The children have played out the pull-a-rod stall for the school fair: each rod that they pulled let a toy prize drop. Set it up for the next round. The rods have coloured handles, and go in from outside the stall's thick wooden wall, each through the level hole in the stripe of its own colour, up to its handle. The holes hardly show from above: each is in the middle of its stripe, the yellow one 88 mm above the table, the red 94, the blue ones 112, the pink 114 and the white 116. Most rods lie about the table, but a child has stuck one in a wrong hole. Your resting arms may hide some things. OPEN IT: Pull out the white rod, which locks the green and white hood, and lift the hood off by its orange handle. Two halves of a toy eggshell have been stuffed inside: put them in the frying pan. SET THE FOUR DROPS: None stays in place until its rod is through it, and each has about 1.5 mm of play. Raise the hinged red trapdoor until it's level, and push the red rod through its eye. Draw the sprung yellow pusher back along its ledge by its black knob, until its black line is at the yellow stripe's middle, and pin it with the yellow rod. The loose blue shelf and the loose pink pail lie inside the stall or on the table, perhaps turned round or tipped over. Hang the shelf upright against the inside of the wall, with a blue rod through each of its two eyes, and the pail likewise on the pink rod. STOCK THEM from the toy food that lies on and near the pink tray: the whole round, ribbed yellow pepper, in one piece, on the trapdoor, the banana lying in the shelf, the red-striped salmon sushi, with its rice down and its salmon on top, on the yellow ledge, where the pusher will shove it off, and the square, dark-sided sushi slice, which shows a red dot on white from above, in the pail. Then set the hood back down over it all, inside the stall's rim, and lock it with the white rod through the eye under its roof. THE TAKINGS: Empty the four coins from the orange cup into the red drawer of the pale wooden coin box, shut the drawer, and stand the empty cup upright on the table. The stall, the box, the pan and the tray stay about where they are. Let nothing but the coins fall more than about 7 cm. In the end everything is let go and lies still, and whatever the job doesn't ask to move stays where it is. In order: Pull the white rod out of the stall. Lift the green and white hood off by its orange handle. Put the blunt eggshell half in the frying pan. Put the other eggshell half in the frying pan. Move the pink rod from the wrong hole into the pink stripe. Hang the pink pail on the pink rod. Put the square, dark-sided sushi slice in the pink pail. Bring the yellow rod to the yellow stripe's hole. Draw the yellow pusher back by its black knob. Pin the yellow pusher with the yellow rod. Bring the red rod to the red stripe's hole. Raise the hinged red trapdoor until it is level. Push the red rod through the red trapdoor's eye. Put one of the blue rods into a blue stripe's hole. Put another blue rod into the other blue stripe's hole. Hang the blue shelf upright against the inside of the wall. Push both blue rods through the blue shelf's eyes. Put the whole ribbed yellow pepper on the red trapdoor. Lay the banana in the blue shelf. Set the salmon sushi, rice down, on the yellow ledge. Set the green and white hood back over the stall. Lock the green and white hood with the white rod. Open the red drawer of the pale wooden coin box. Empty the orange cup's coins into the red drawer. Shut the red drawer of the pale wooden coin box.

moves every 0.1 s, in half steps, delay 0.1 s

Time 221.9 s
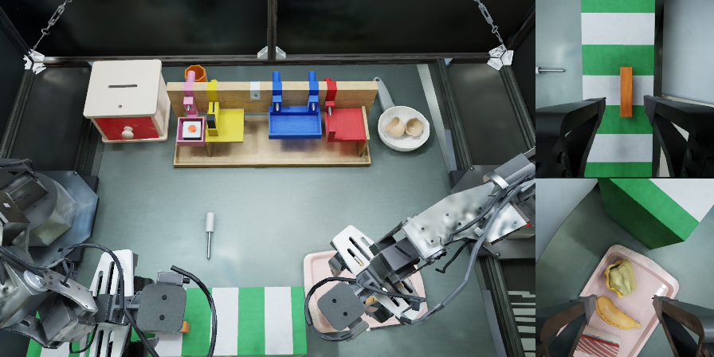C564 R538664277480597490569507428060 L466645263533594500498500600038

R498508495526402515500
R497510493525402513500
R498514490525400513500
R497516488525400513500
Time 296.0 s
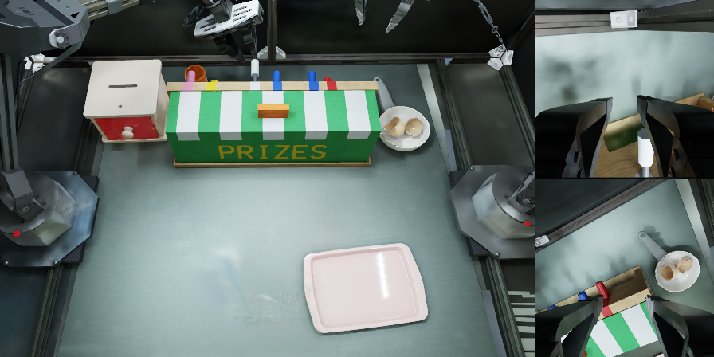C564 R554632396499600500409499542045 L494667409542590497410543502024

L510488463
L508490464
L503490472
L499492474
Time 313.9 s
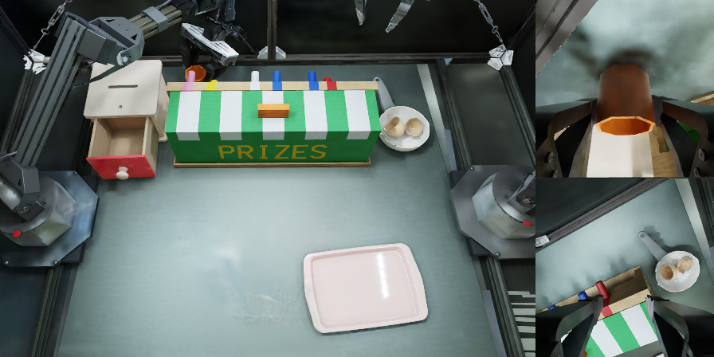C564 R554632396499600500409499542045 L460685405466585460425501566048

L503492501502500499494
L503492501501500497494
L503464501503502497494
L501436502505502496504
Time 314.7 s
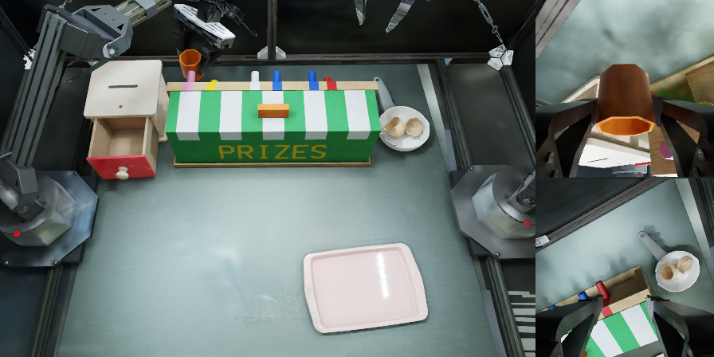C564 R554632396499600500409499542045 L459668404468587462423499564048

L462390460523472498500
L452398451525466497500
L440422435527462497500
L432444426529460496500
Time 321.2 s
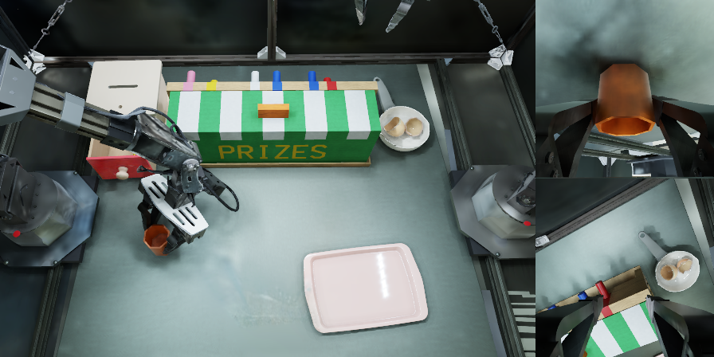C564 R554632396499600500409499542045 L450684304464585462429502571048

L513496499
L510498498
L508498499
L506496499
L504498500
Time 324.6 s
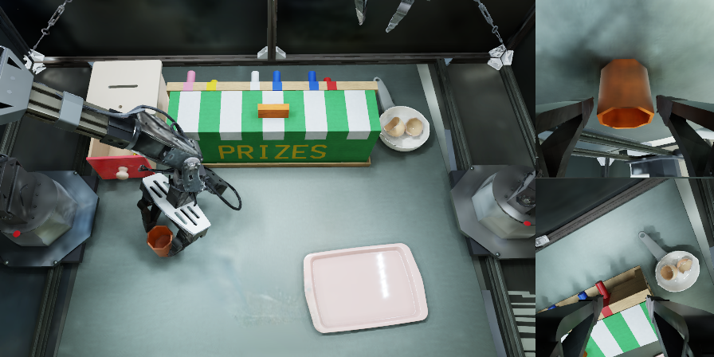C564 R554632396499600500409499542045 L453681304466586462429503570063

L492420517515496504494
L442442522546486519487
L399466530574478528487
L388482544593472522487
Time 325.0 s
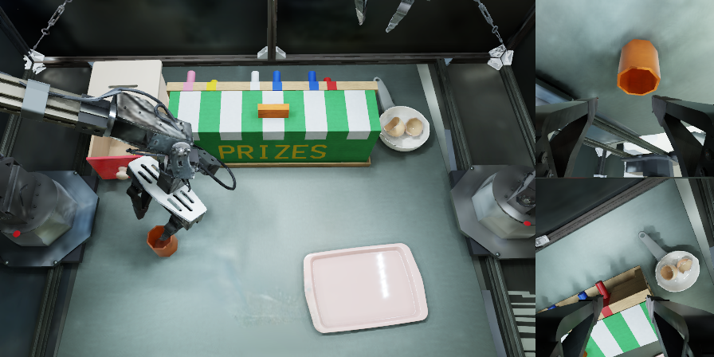C564 R554632396499600500409499542045 L448670308463589475423485563051

L395488560599472510489
L418500576599470491493
L437510583598472478500
L459526584588476463500
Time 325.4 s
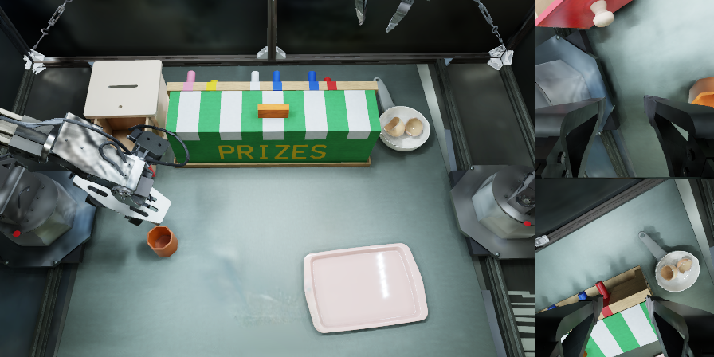C564 R554632396499600500409499542045 L433667318461590522413456525037

L476536583582482452500
L490536570565492449500
L498530560552498450500
L500530559535502460500
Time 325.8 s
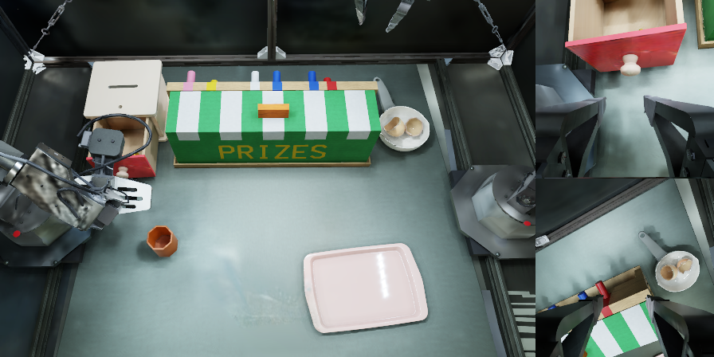C564 R554632396499600500409499542045 L430672330482580557402482495037

L500530564526502471500
L494528569516502486500
L489526568508502499500
L484518573507500506500
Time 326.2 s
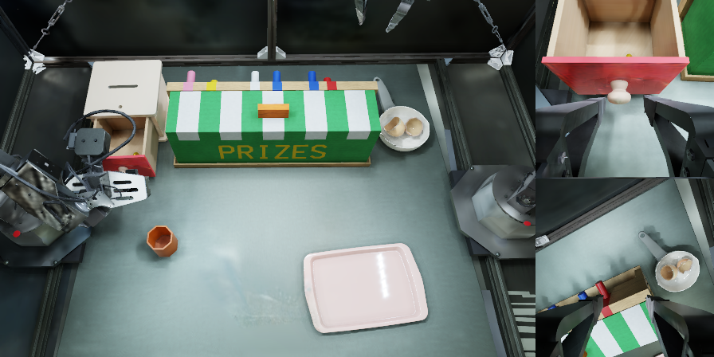C564 R554632396499600500409499542045 L431676339498574567400502495037

L484510573505500506500
L482506576505502506500
L482504576505502506500
L481504574504502509500
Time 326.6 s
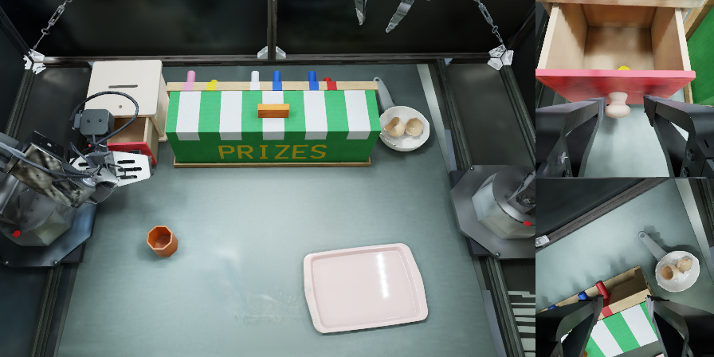C564 R554632396499600500409499542045 L431677351499573568400504494037

L482504572503502507500
L484506566503500507500
L488506556503500507500
L487510539502504510500
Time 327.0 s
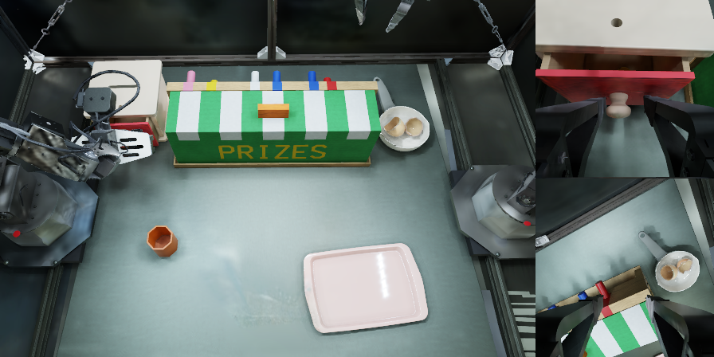C564 R554632396499600500409499542045 L430676361499572569400504494037

L485514526500506511500
L489512514500504511500
L488510508500502509500
L488508503500502509500
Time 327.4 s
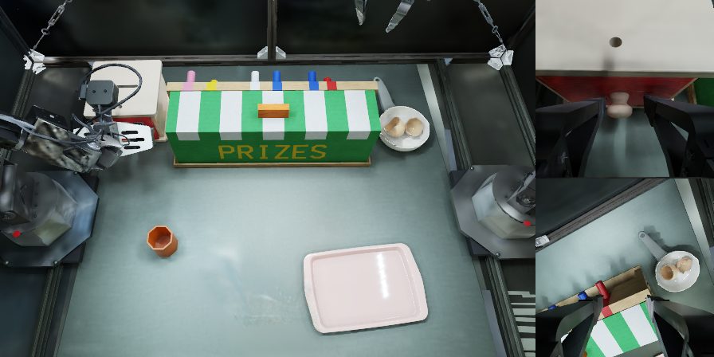C564 R554632396499600500409499542045 L430677366499572569400502495037

L488508503499502507500
L489508505499502507500
L488508503499500507500
L490508502501500506500
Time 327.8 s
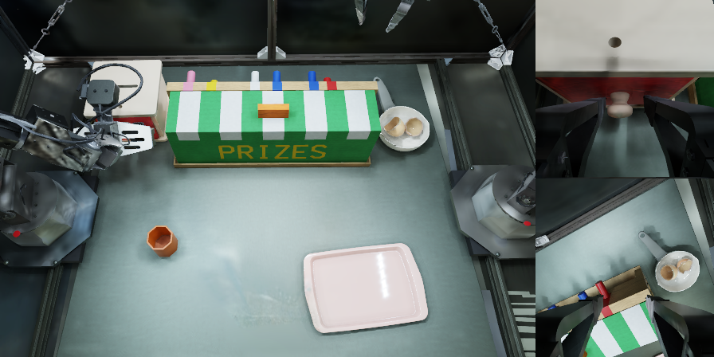C564 R554632396499600500409499542045 L430677366498572569400501496037

L490504502
L492502501
L494502501
L496502500
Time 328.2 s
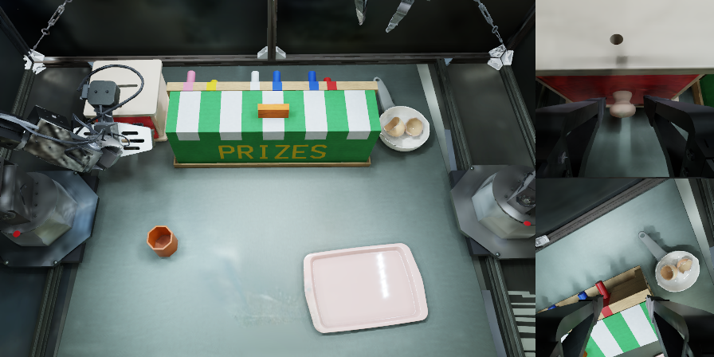C564 R554632396499600500409499542045 L429678366497572569400499497037

hold
hold
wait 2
L503494477499500498500
L507490453498502496500
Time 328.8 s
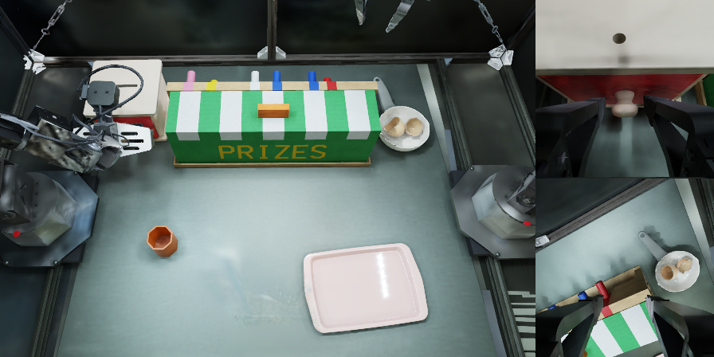C564 R554632396499600500409499542045 L428678366496572569400498497037

L512464440498504496500
L517440440497504497500
L533446428
L550462412496500500500
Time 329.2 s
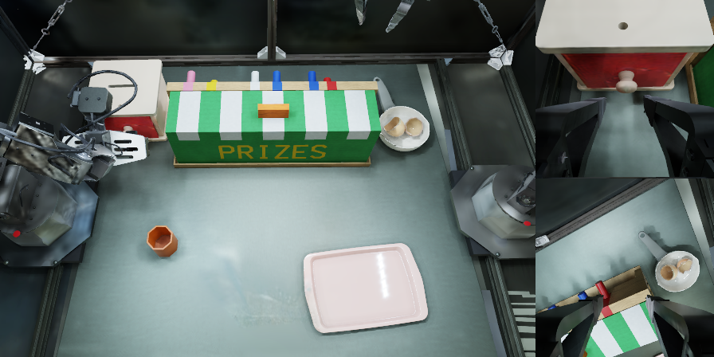C564 R554632396499600500409499542045 L429672357496572569400499496037

L548480417
L539490430500502500500
L525496458
L519496478
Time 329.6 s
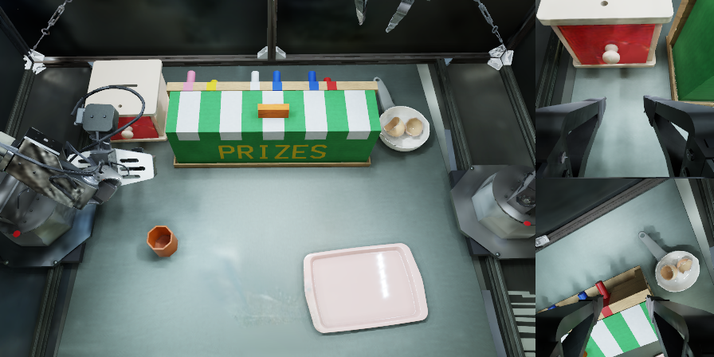C564 R554632396499600500409499542045 L434669345495572569400497496037

L513496490
L512496492
L512494492
L512494492
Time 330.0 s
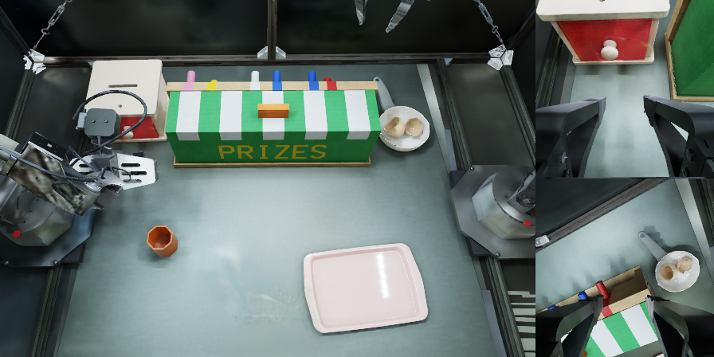C564 R554632396499600500409499542045 L435669344495572569400497496037

L511496495
L507498497
L504500498
hold
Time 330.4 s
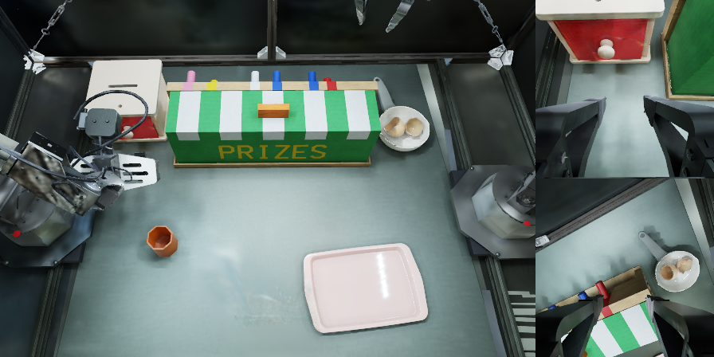C564 R554632396499600500409499542045 L436668344496572569400498496037

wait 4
L505490458483510506500
L510480414467522508500
L506472372451534513500
L499470351444542516500
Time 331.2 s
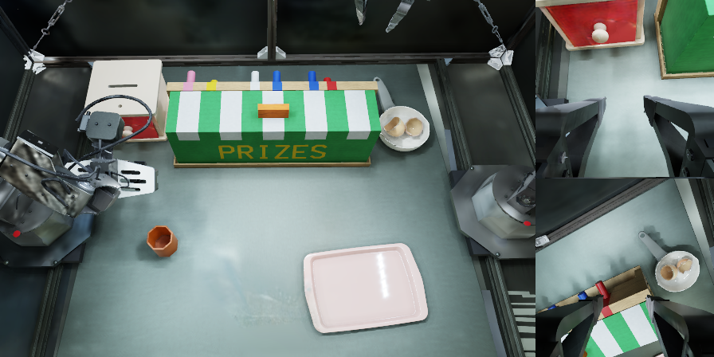C564 R554632396499600500409499542045 L437666334499580559400495506037

L487466344442548517500
L478464343441552515500
L466460346441554515500
L461458349443556515500
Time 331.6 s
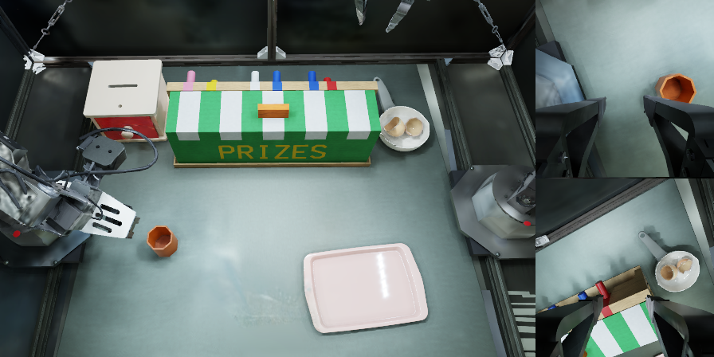C564 R554632396499600500409499542045 L435661307503596528408492538037

L462462377453546512500
L465468402463536510500
L480482445478518505500
L493490475490508502500
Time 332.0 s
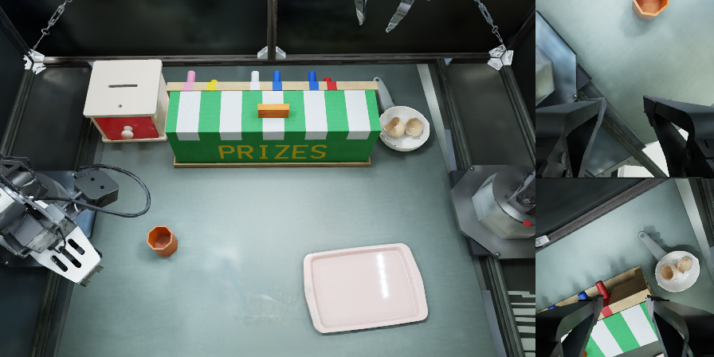C564 R554632396499600500409499542045 L429655288500600502422499562037

L500496489
L503496492
L504496494
L502498495
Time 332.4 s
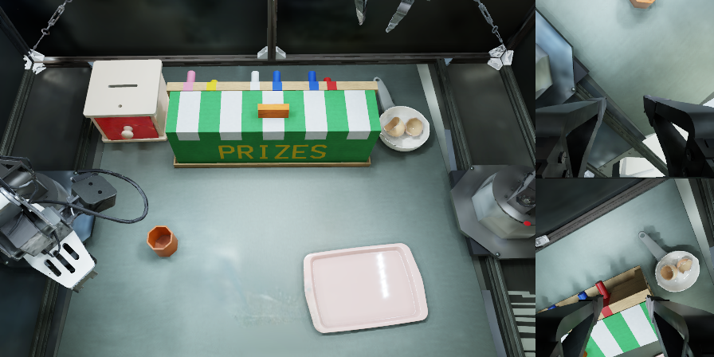C564 R554632396499600500409499542045 L428655286499600499423500563037

hold
hold
hold
hold
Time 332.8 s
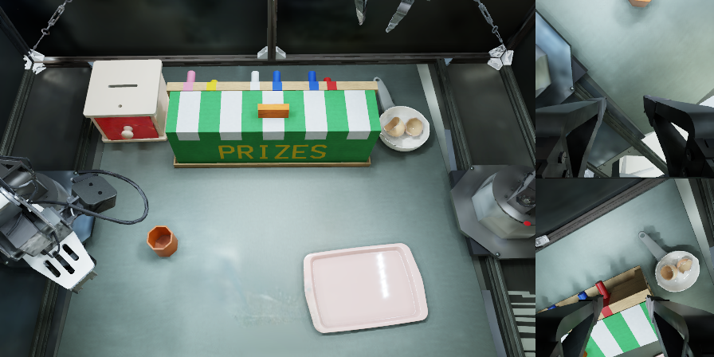C564 R554632396499600500409499542045 L428654285499600499423500564037

hold
hold
hold
hold
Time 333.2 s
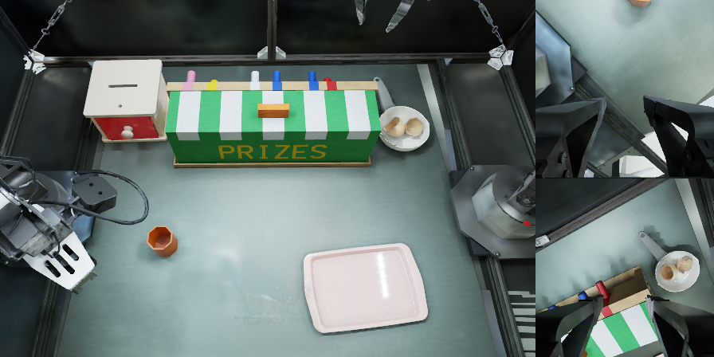C564 R554632396499600500409499542045 L428655285499600499423500564037

hold
hold
hold
hold
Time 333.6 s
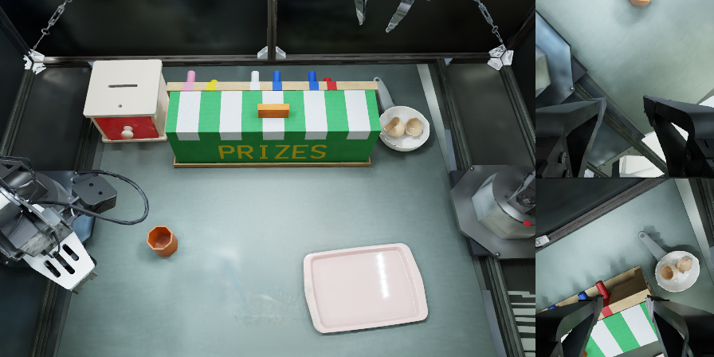C564 R554632396499600500409499542045 L428655285499600499423500564037

hold
hold
hold
hold
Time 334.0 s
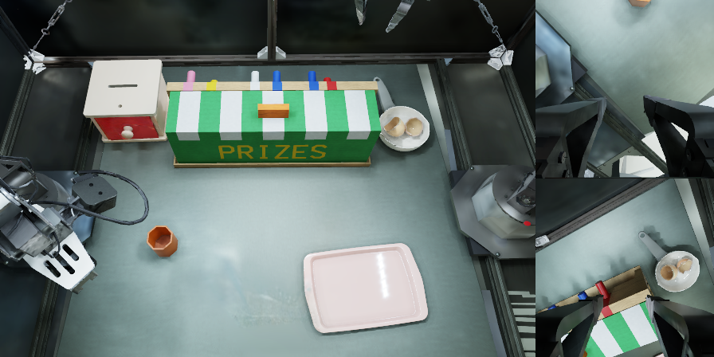C564 R554632396499600500409499542045 L428655285499600499423500564037

done
